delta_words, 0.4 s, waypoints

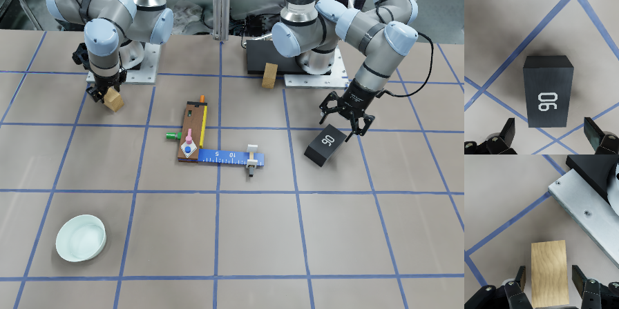R -383 754 669, -28 94 21, 60 0 80, 64. L 340 702 500, -24 94 -25, 73 0 -68, 88. Camera 803, 4 86 51, 100 -5 0

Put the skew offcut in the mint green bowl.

R right 0 tipaway 0 close 40 L right 0 tipaway 0
